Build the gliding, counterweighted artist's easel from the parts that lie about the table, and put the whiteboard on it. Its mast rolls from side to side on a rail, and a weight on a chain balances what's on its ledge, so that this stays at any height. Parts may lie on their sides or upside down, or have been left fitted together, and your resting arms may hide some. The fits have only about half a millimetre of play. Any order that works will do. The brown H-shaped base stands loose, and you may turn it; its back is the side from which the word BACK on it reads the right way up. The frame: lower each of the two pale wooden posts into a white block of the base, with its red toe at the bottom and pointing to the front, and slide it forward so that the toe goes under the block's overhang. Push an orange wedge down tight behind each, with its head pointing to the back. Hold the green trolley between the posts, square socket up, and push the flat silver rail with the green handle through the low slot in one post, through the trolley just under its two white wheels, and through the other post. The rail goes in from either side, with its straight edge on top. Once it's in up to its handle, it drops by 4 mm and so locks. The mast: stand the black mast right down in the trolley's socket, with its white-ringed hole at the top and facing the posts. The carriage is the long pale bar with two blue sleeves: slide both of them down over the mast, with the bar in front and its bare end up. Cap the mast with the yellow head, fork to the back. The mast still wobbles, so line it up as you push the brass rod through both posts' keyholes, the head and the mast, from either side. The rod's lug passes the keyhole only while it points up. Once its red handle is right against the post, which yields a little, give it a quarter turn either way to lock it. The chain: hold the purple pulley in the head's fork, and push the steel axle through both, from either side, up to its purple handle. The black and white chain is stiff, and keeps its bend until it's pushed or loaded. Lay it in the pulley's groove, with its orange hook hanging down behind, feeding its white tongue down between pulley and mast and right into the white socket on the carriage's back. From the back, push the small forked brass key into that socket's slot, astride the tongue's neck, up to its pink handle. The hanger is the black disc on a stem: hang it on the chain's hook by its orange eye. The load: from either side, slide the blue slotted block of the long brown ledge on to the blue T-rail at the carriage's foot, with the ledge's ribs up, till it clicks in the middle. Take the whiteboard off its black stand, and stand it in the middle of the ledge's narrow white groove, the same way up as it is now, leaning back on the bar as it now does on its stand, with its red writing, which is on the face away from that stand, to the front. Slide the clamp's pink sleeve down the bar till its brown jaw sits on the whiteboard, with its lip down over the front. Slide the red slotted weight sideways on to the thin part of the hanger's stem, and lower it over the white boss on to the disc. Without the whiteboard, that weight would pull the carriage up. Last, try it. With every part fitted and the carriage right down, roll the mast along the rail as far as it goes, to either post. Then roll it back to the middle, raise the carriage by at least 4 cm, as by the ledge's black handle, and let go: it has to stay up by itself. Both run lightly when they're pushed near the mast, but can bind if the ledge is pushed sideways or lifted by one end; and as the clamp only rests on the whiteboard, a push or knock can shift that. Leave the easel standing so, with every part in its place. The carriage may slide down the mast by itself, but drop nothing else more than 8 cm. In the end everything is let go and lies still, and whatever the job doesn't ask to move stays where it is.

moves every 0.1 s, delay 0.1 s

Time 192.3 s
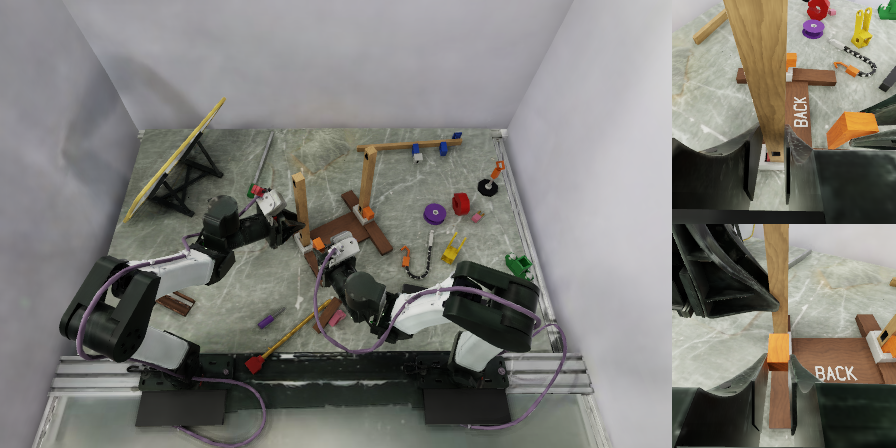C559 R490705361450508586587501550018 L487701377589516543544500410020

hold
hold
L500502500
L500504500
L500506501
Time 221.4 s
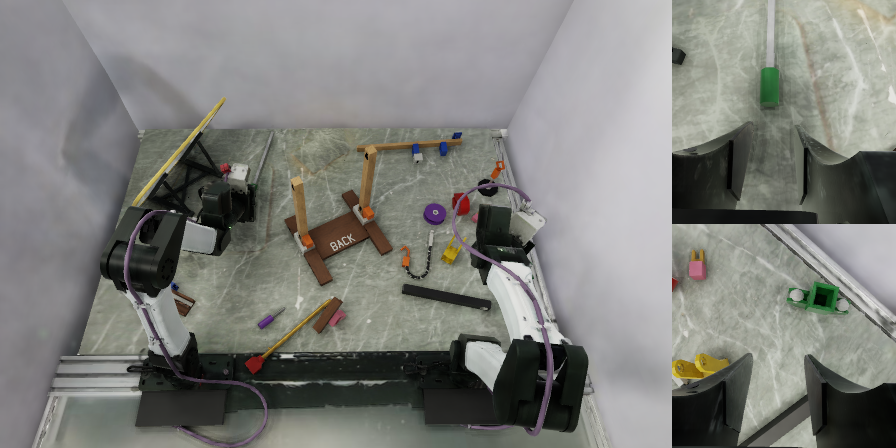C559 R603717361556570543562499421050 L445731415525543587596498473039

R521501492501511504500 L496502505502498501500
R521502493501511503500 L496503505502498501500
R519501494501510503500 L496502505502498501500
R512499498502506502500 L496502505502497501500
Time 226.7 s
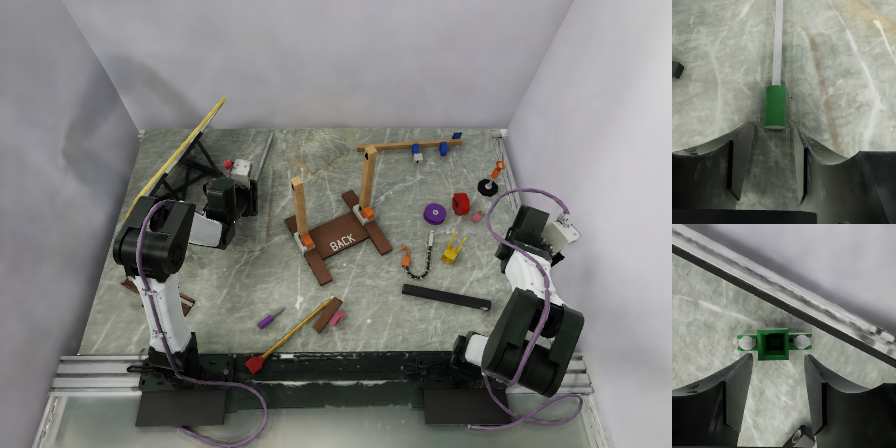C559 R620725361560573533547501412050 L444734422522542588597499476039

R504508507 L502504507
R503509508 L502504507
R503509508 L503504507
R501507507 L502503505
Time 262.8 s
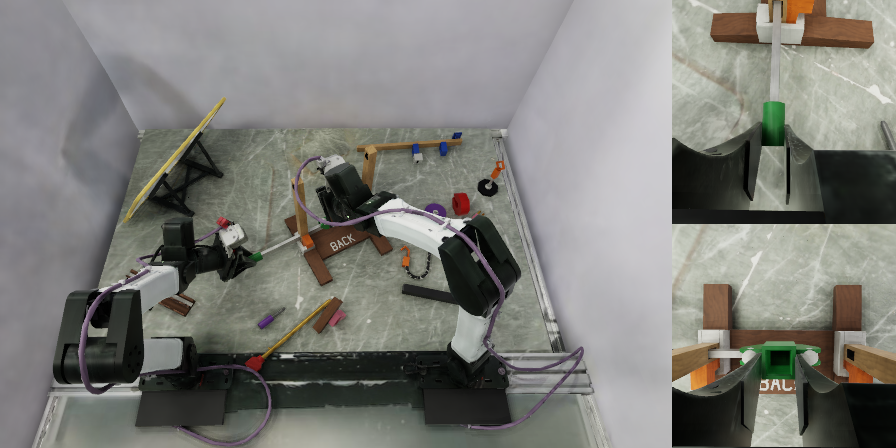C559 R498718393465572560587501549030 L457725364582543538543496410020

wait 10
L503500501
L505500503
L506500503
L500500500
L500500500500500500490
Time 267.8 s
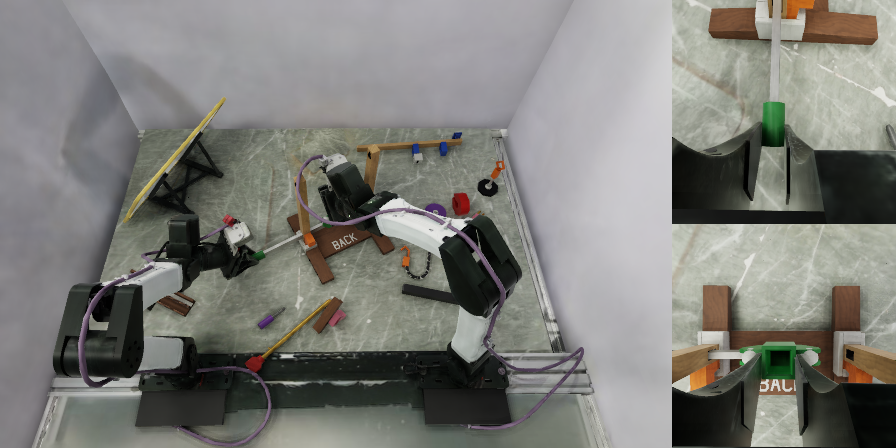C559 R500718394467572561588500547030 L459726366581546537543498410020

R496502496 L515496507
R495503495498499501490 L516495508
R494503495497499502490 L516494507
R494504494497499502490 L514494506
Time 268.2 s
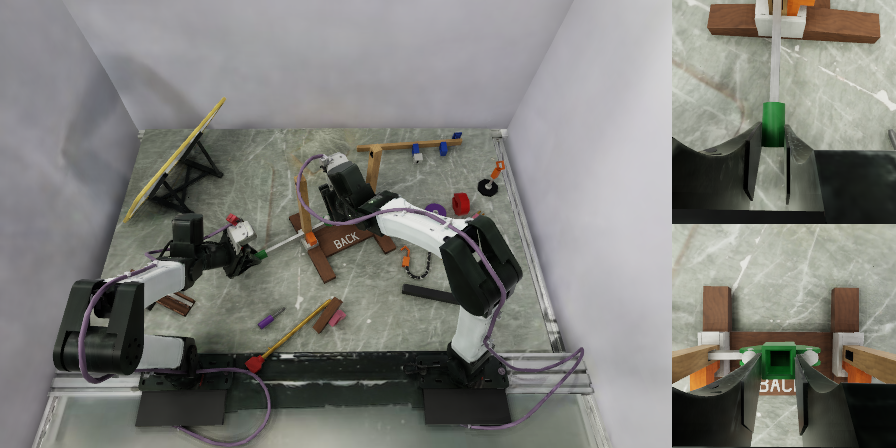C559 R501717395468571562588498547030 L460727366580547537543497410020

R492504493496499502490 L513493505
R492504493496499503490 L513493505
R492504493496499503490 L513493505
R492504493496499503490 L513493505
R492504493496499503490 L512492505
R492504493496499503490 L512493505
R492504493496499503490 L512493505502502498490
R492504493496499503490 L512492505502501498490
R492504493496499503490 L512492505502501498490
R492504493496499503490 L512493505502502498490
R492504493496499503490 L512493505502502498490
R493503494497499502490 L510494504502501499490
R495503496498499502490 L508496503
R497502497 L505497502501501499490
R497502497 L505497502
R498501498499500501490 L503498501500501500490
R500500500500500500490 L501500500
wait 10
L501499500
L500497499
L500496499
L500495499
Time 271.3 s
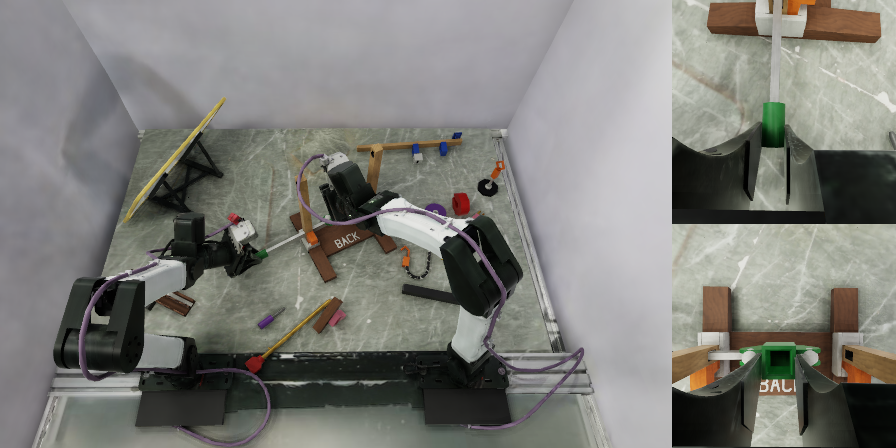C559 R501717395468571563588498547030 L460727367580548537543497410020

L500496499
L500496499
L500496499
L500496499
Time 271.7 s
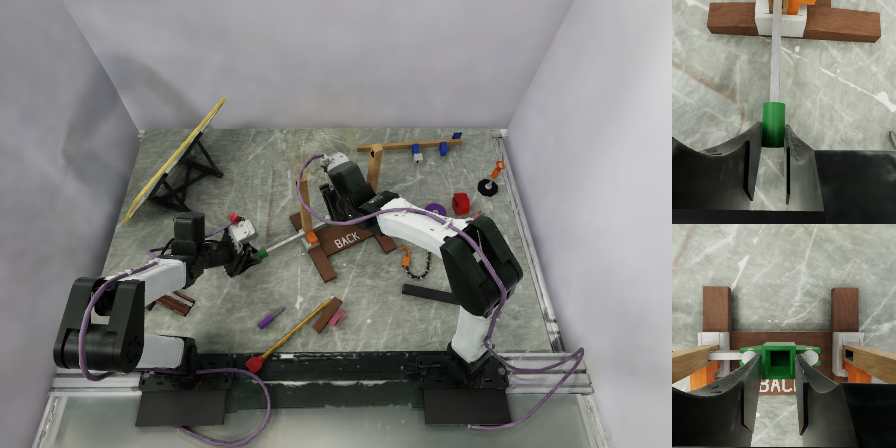C559 R501718395468571562588498547030 L460727367580548536543497410020

L500496499
L500496499
L500496499
L501496498
L501496498
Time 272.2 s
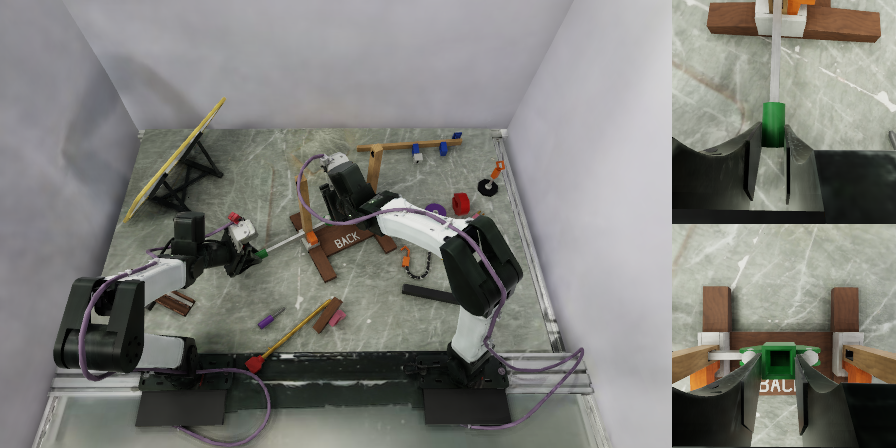C559 R501718395468571562588498547030 L460727367580548536543497410020

L501496498
L500496499
L500496499
L500497499
L500497499
L501497499
L501497499
L501497499
L500497499
L500497499
L500497499
L501497499
L501497499
L501497499
L501497499
L500497499
L501497499
L501498500
L501498500
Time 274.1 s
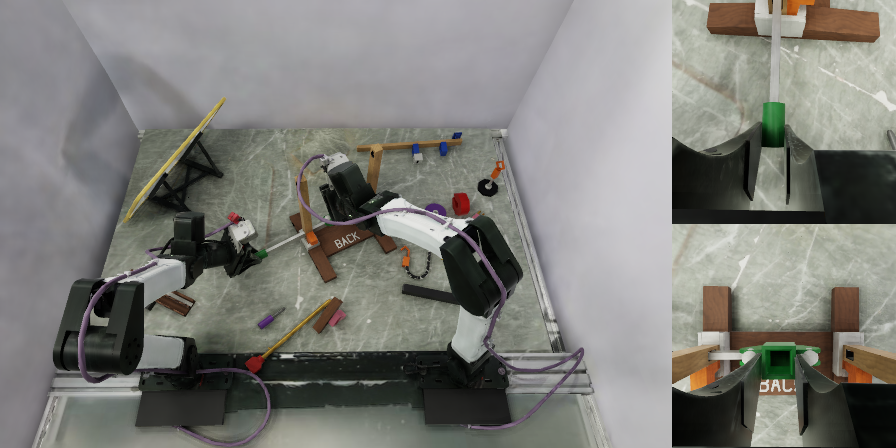C559 R501718395468571562588498547030 L460727366580548536543497410020

L500498500
L500497500
L501498500
R500500500500500500514 L501498501
R500500500500500500505 L500499501
R500500500500500500505 L500499502
L500499503
L500499503
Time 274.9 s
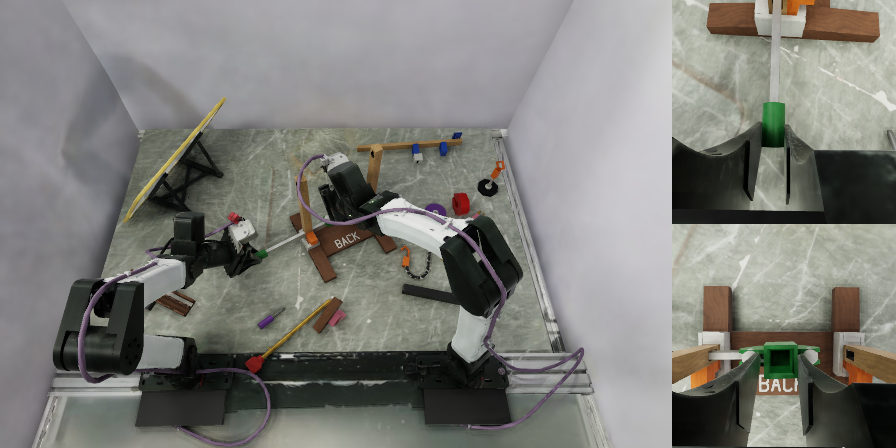C559 R501718394468572562588498547035 L460727366580548536543497410020

L500499502
L500499502
L500499503
L500499502
L500499502
L500499502
L500499502
L500499502
L500499502
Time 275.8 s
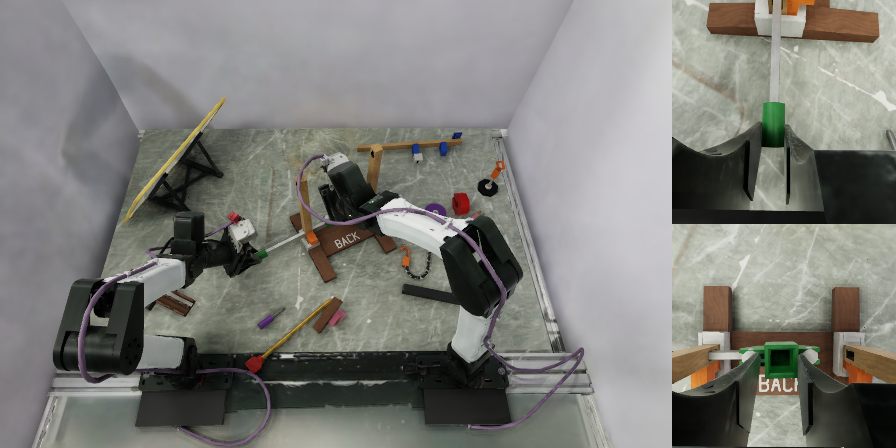C559 R501718394468572562588498547035 L460727366580548536543496410020

L501500502
L501500502
L501500502
L501500502
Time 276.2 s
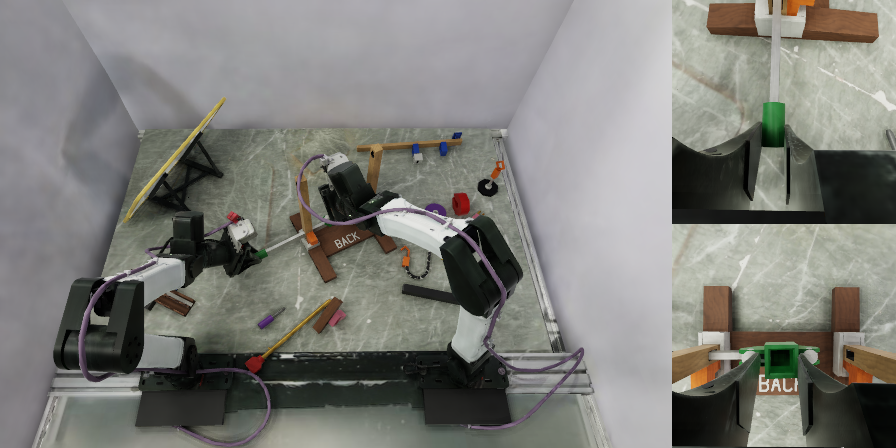C559 R501718394468572562588498547035 L460727367580548535542496409020

L501499502
L501499502
L500499502
L500499502
L500499502
L500499502
L500499502
L500499502
L500499502
L500499502
L500499502
L500499502
L500499502
L499499503
L499499503
L499499503
L499499503500501500490
L499499504500503500490
L501499505500503500490
L504499505
L506499505
L508499506
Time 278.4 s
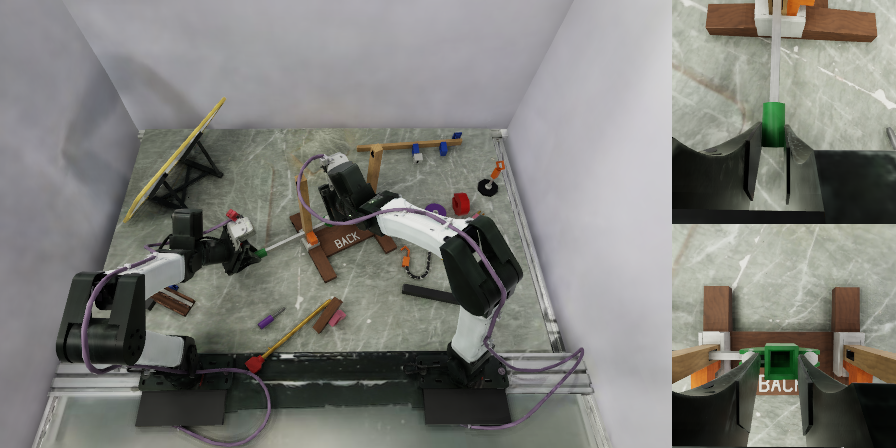C559 R501718394468572562588498547035 L459727367581548533540494409020

L510499507
L512499508
L513499508
L514498508
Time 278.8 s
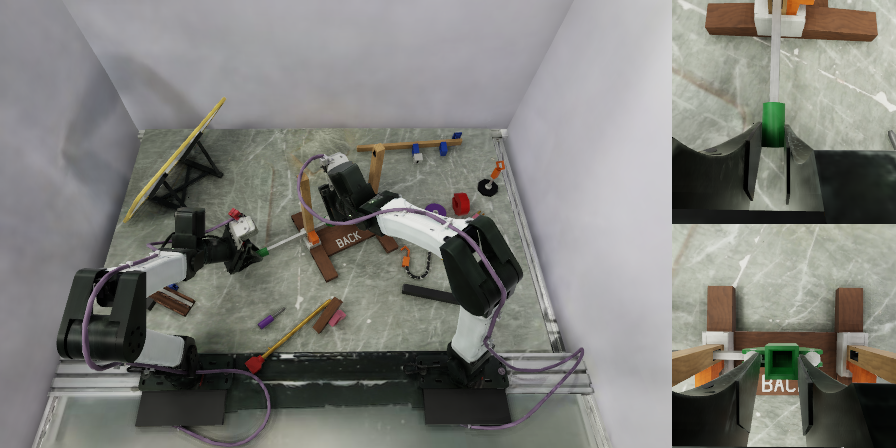C559 R501718394468572562588498547035 L461727368581548533540495408020

L514498508
L514498508
L514498508
L514497508
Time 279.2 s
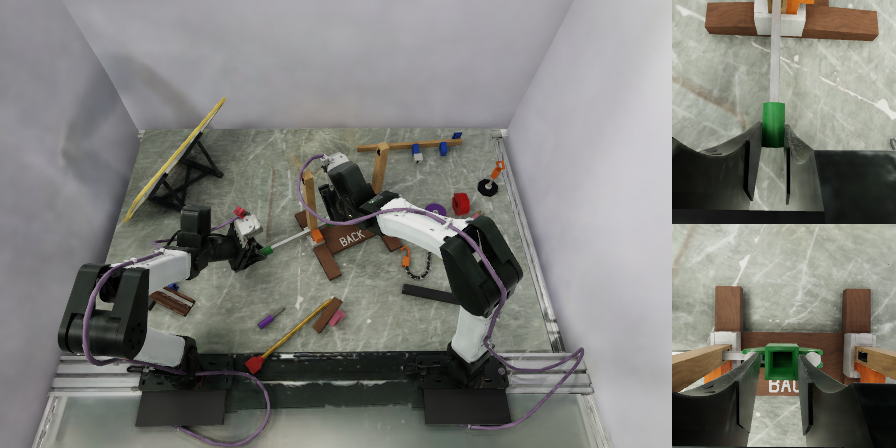C559 R501718394468571562588498547035 L463727369581548532540495408020

L511497507
L509497506
L507498505
L507498505
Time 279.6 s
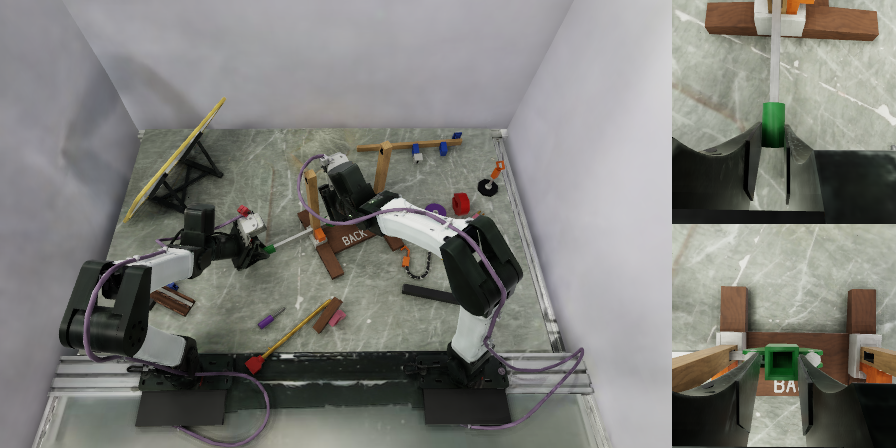C559 R501718395468571562588498547035 L464727370581549532540495408020

L507498505
L507497505
L506497505
L506498504
L504498503
L502498502500500500490
L500498500
L499498500
L499498499
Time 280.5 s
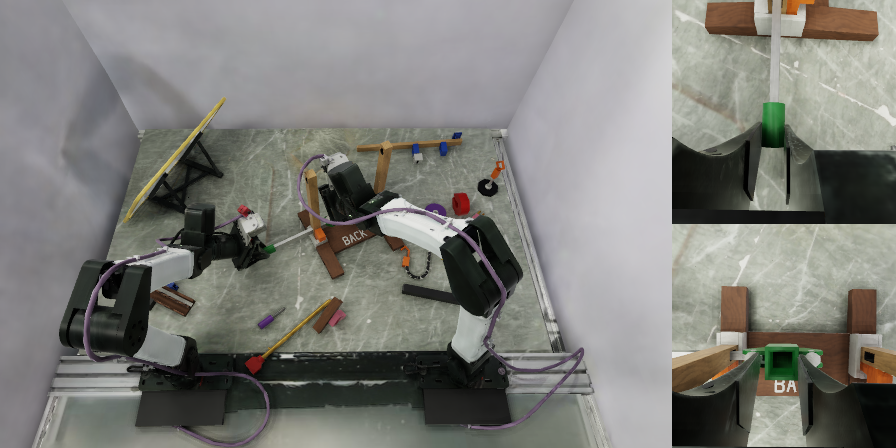C559 R501718395468571562588498547035 L465727370581549532540495408020

L499498499
L500498499
L500498499
L501498499
L500498499
L500498499
L500498499
L500498499
L501498499
L500498499
L500498499
L500498499
L500498499
L500498499
L500498499
L500498499
L501498499
L500498499
L500498499
L500498499
L500498499
L500498499
L500498499
L501498499
L500498499
L500498499
L500497500499500501490
L501496500499500502490
L500496500
L500497500
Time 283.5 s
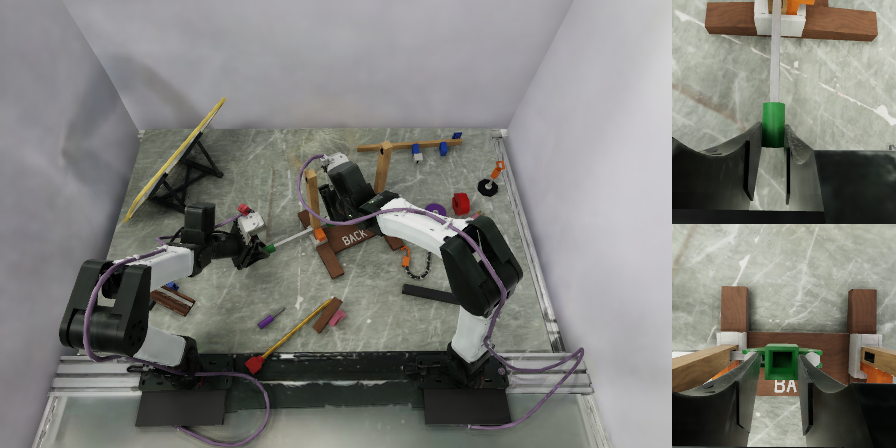C559 R501718394468571562588498547035 L464727370581549531539494408020

L500498500
hold
hold
hold
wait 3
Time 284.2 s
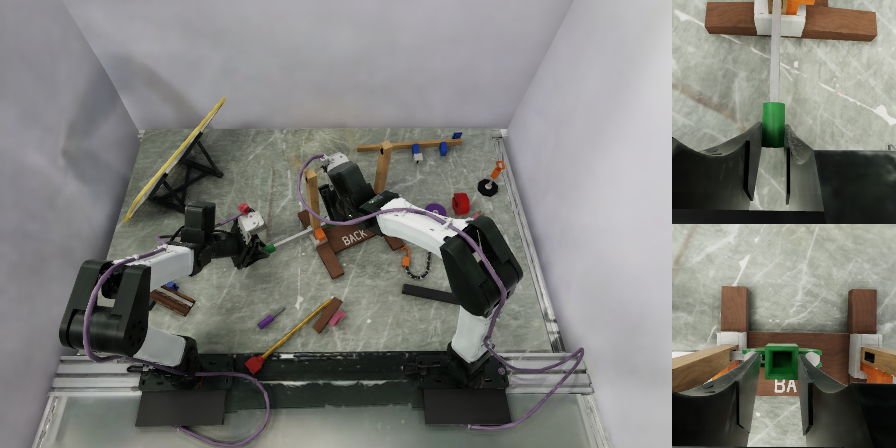C559 R501718394468571562588498547035 L465726370581550531539494408020

hold
hold
hold
hold
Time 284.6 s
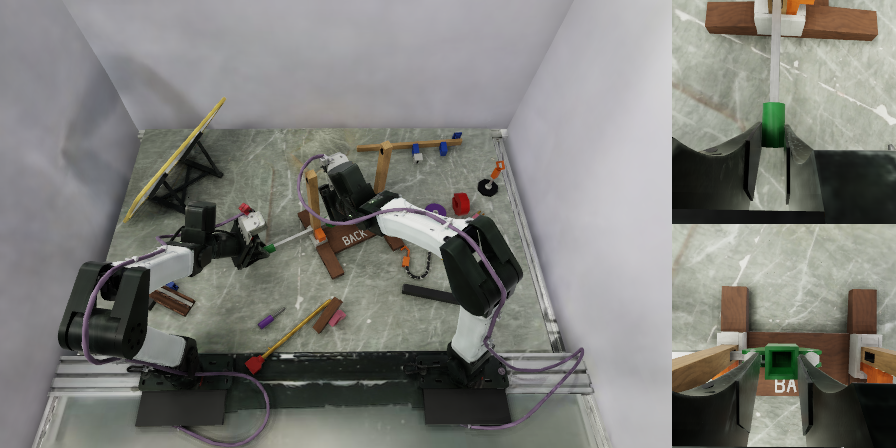C559 R501718394468571562588498547035 L465726370580551532540494408020

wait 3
L501499502
L503499502
L504499503
L505499504
L506499504
L508499505
L507499505
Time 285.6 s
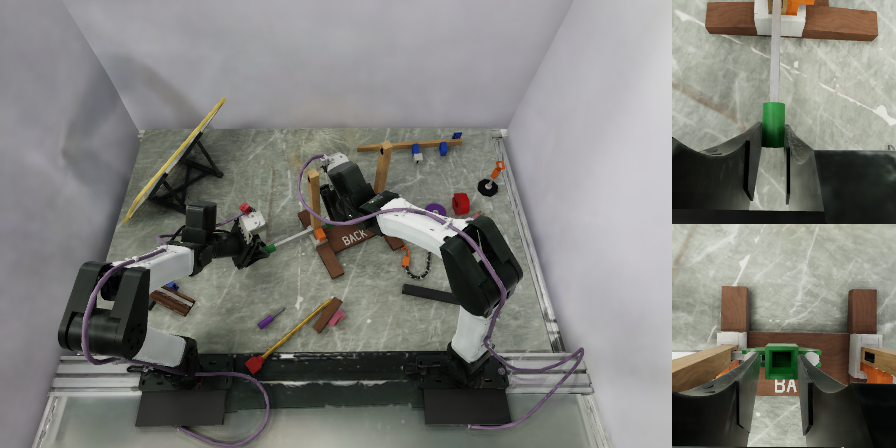C559 R501718394468571562588498547035 L465726370580551532540495408020

L507499505
L506499504
L506499504
L506499505
L506499504
L506499504
L506499505
L504499504
L502499503
L501499502
L499499501
L497499500
L496499499
L494499498
L494500497
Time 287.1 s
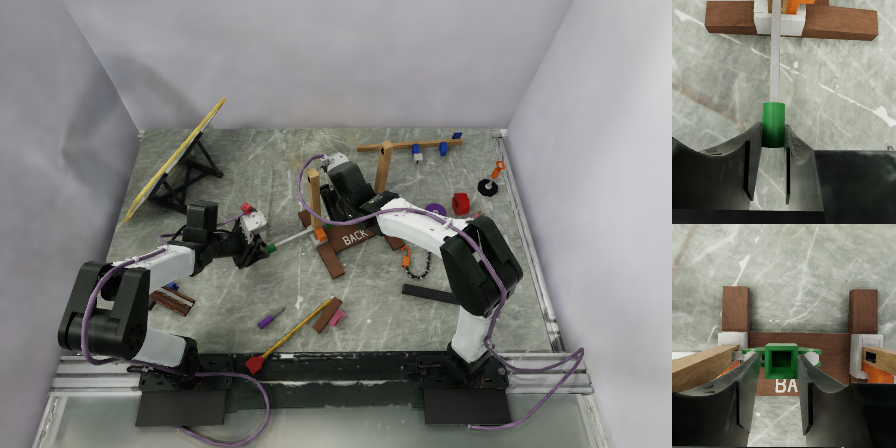C559 R501718394468571562588498547035 L465726370580552532540495408020

L494500497
L496500497
L497500498
L497500498
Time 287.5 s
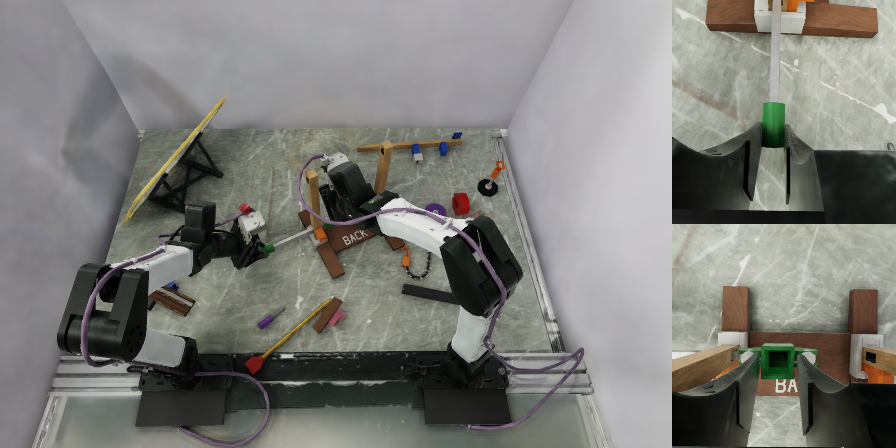C559 R501718394468571562588498547035 L464726370580552532540495408020

L498501498
L498501498
L498501498
L498501498
L498501498
L498501498
L499501498
L499502498
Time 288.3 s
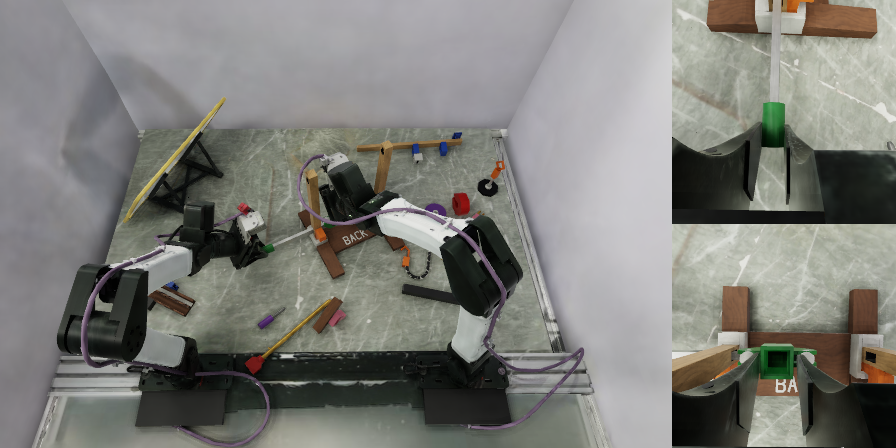C559 R501718394468571562588498547035 L464726370580551532539495408020

L499502498
L499502498
L499502498
L499502498
L499502498
L499502498
L499502498
L499502498
L500502498
L500502498
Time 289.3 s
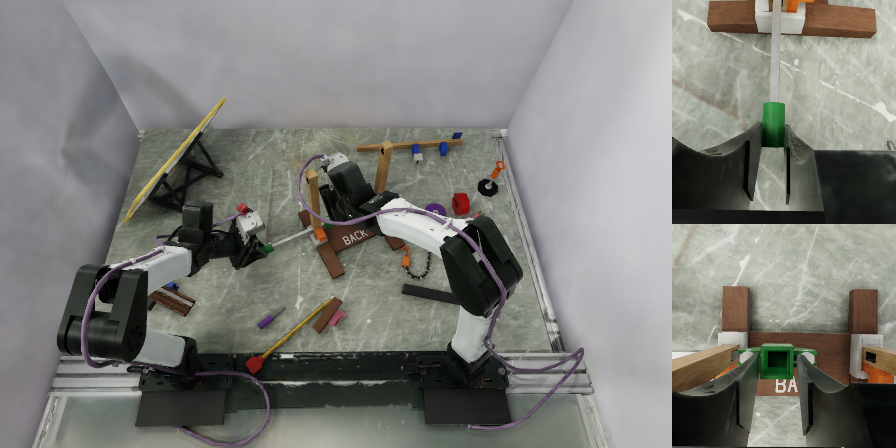C559 R501718394468571562588498547035 L463726370580550532539495408020

L501502499
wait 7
L500499500499500502490
L500497500498500503490
L501497501498500503490
L503497502498500503490
L505498503498500503490
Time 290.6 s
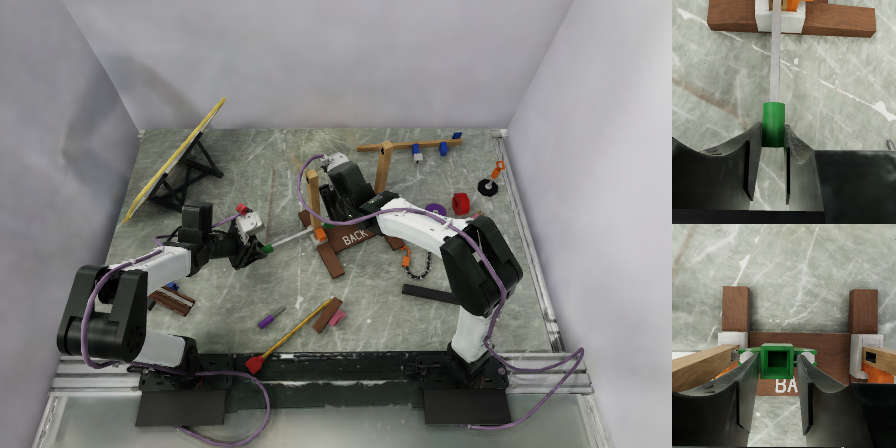C559 R501718394468571562588498547035 L463725369580550532539495408020

L506498504499500503490
L508498504
L509498505
L508498505
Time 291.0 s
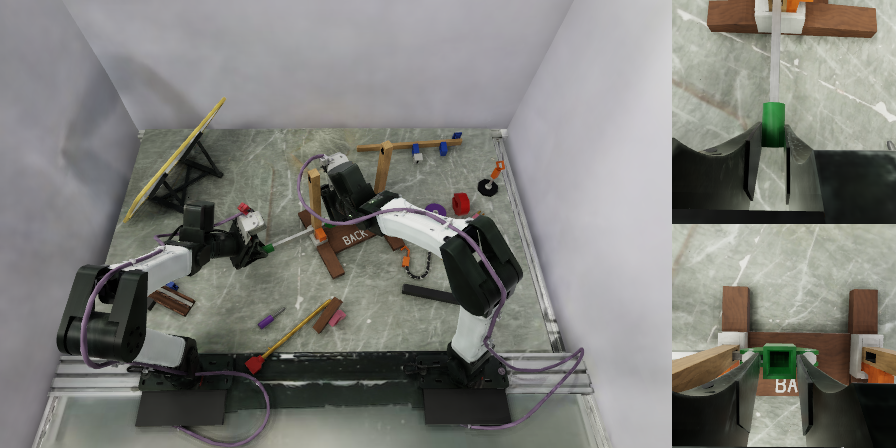C559 R501718394468571562588498547035 L464725370580552532539496408020

L506499504
L505499503
L505499503
L505499503
L505499503
L505499504
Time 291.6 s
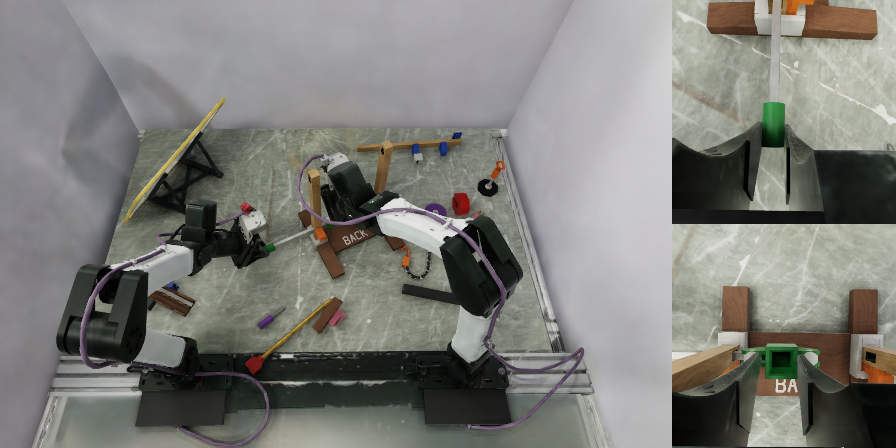C559 R501718394468571562588498547035 L465725370579552532540496408020

L504499503
L502500502
hold
hold
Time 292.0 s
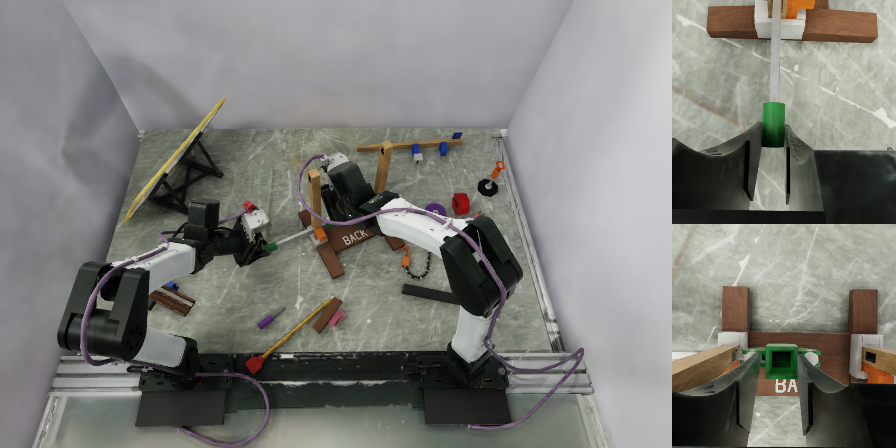C559 R501718395468571562588498547035 L466725371579552531539495408020

L503499502
L505499503498499501490
L507499504
L508499505
L509499505
L510499505
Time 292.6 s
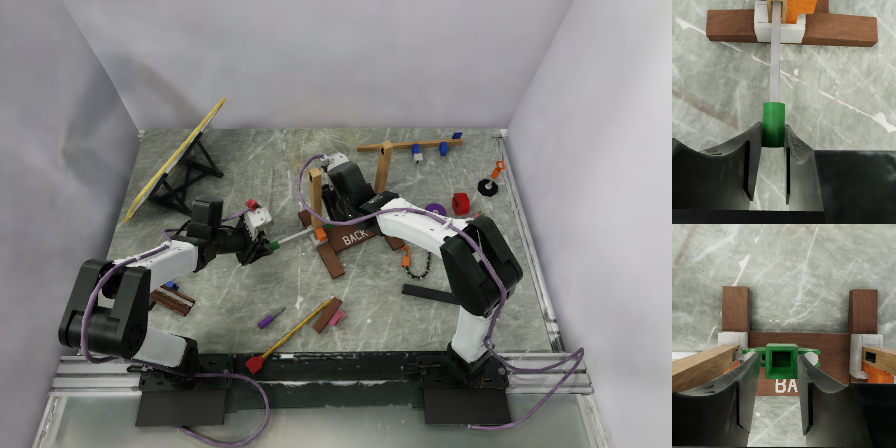C559 R501718395468571562588498547035 L468725372579554531540495408020

L511499506
L512498507
L513497508
L513496508
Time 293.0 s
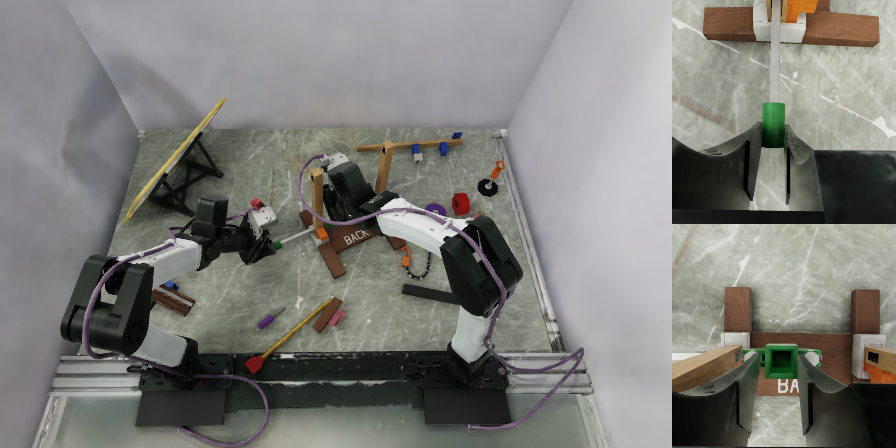C559 R501718395468571562588498547035 L469726372578555530540494409020

L511495508
L510494508502500497490
L509493508503500497490
L509493508503500497490
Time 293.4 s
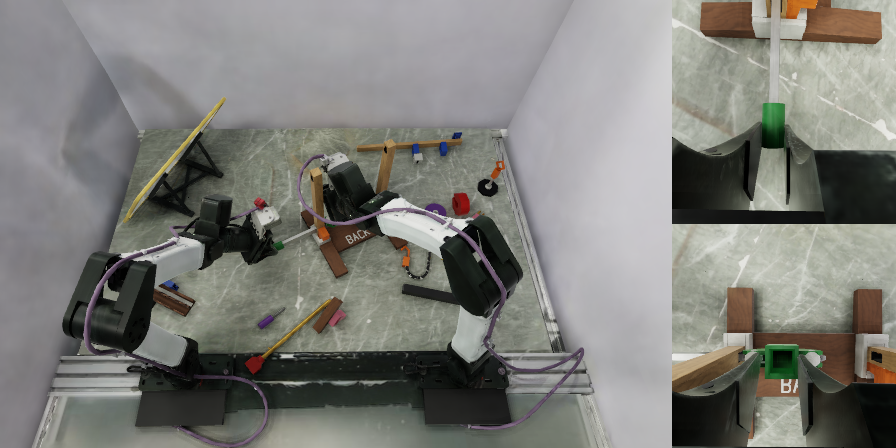C559 R501718395468571562588498547035 L470727372577556530540493409020

L509493508503500497490
L509493508503500497490
L509493508503500497490
L509493508503500497490
L507494506502500498490
L505495504
L504496504
L503497502501500499490
L501499501500500500490
L500499500
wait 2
L501499500500500500521
L501499500500500500521
L501499500500500500519
L499499502
L497499503
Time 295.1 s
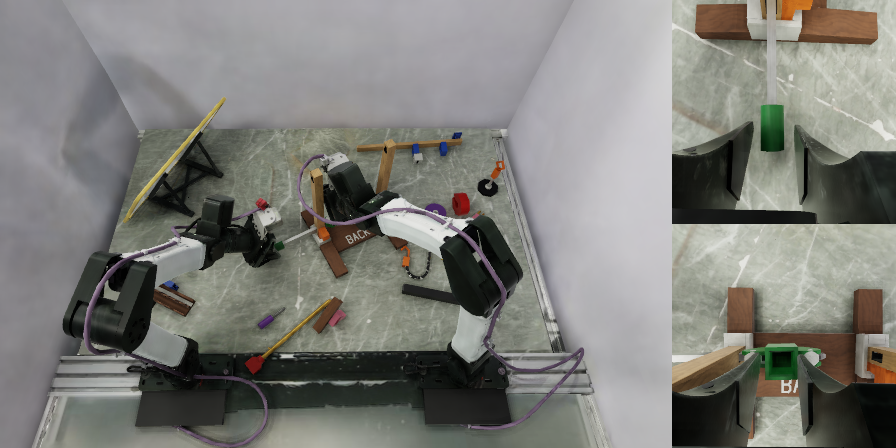C559 R501718395468571562588498547035 L471727371577556529539493408040

L497499502
L497499502
L497499503
L497499502
L497499503
L497499503
L498499503
L497499502
L497499502
L497499503
L497499503
L497499502
L497499502
L498499502
L497499502
L497499502
L497499503
L497499502
L498499502
L497499502
L497499502
L497499503
L497499503
L497499503
L497499502
L498499502
L498499502
L498499503502499498500
L498499503503499495500
L498499503505499492500
L499500502507499490500
L498502501508499489500
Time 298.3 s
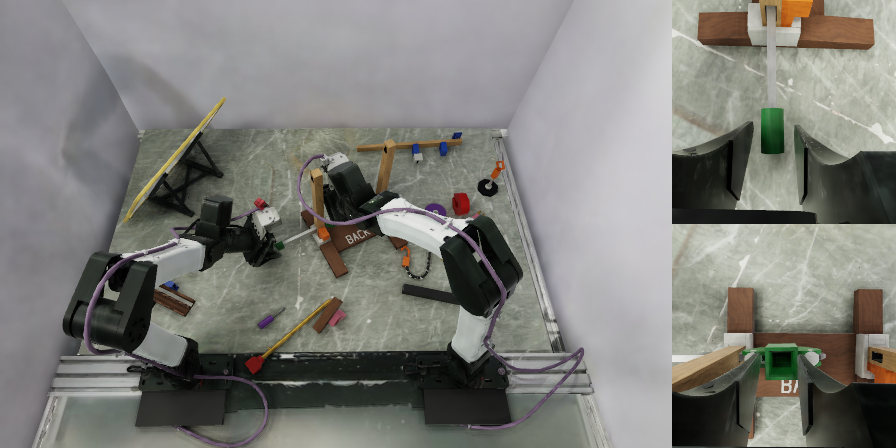C559 R501718395468571562588498547035 L471727371581551530539493408040

L500500502509499489500
L500497504510499488500
L500495505511499488500
L500494506511499487500
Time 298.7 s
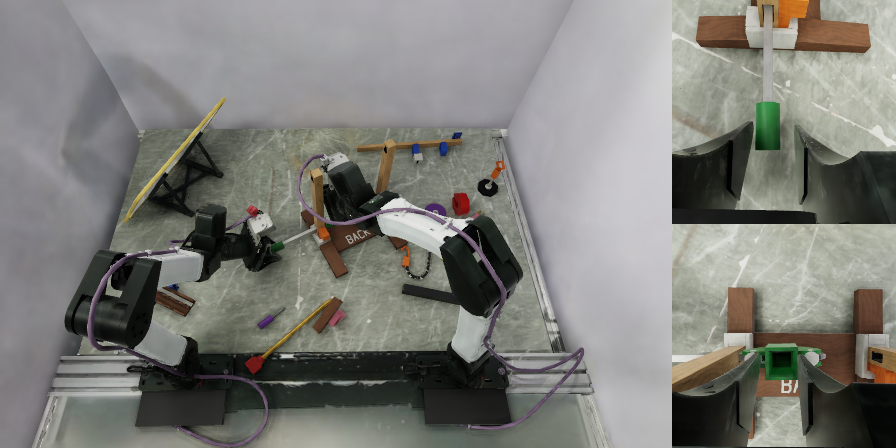C559 R501718395468571562588498547035 L471727371585542533539494408040

L500494506512499488500
L500493505511499489500
L500491505511499490500
L499490505509499493500
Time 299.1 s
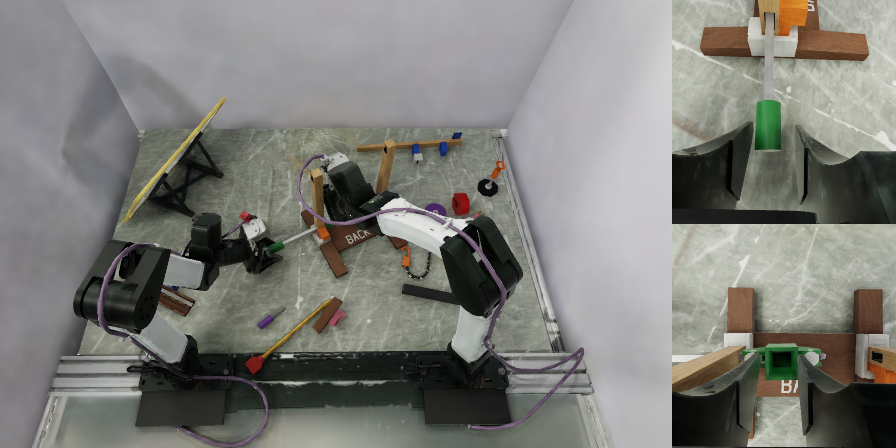C559 R501718395468571562588498547035 L471728371588531535538496408040

L498491504507499495500
L497493503506499497500
L496497501504498498500
L496500499
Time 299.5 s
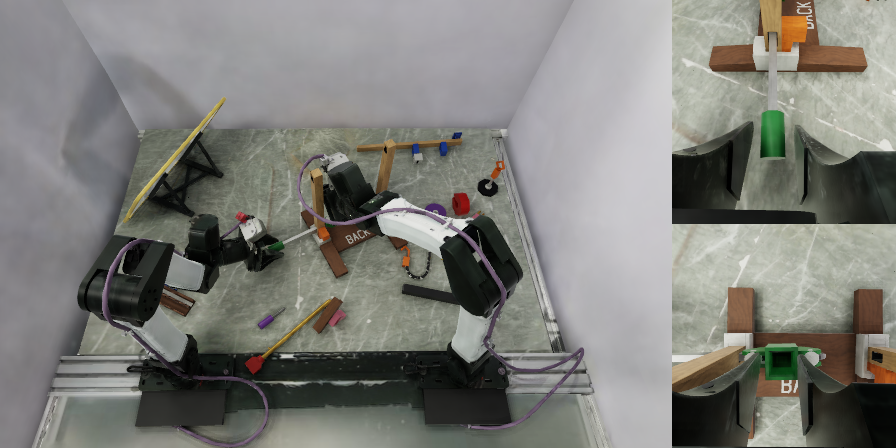C559 R501718395468571562588498547035 L472725372590526536538500407040

L495502499
L495502499
L495502499
L495502499
